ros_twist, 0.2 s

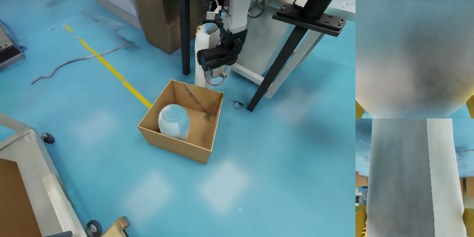R -159 -11 405, 48 70 -53, -82 57 0, 94. L -84 51 415, -79 -34 -51, -40 92 1, 94. Camera -707 -315 870, 34 37 -87, 65 -76 -7

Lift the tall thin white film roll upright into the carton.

right_twist: {linear: {x: 0.015, y: 0.008, z: 0.003}, angular: {x: 0.04, y: -0.05, z: -0.05}}
right_gripper: {position: 0.094}
left_twist: {linear: {x: -0.006, y: -0.012, z: 0.008}, angular: {x: -0.03, y: 0.04, z: 0.00}}
left_gripper: {position: 0.094}
